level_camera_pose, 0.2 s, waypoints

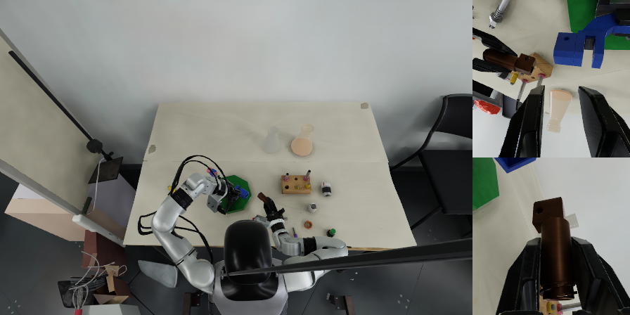R 97 941 386, -27 8 96, 35 -92 17, 23. L -24 875 400, 50 82 28, -69 19 70, 27. Camera 1053, -2 85 53, 100 3 0
R524735346473508596535408517023 L494719350550582528431519570027

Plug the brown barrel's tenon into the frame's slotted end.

R521736346468510594527406519000 L494719350550582528431519570029
